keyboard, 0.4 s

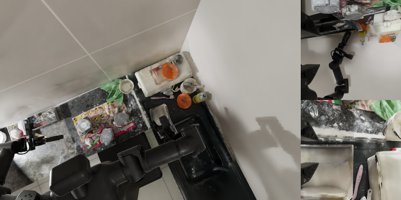R 50 1398 43, -33 83 45, 90 14 40, 41. L -583 1234 -70, 99 3 17, 4 -100 -8, 54. Camera 1490, 0 99 14, 100 0 0

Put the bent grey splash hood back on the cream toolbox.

R> a2 f7 s13 j1
